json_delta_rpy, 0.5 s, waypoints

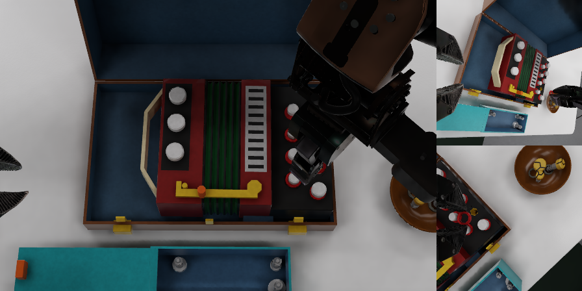R 429 -105 111, 1 -1 -100, -74 67 -1, 20. L 380 248 155, 23 -70 -68, -95 -32 1, 29. Camera 159 0 861, 36 2 -93, 3 -100 -1

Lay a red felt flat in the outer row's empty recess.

{"right": {"position": {"x": 9.0, "y": -5.7, "z": -13.5}, "rotation": {"roll": 0.2, "pitch": 0.3, "yaw": 5.4}, "grip": 0.15}, "left": {"position": {"x": 0.0, "y": 0.3, "z": -0.1}, "rotation": {"roll": 0.1, "pitch": -0.1, "yaw": 0.0}}}
